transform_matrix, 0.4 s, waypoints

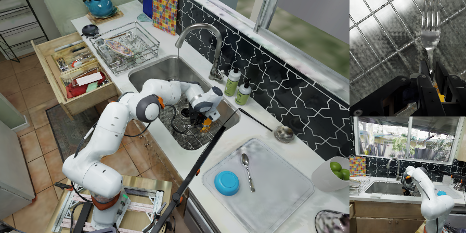R 539 -383 59, -6 27 -96, 99 14 -2, 16. Camera -243 -364 1238, 58 9 -81, 16 -99 0
matrix: -0.131 0.990 -0.059 0.539 0.953 0.142 0.267 -0.383 0.273 -0.021 -0.962 0.059; gripper: 0.016

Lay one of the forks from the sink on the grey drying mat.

matrix: -0.136 0.990 -0.040 0.538 0.950 0.141 0.277 -0.379 0.280 0.000 -0.960 0.100; gripper: 0.000
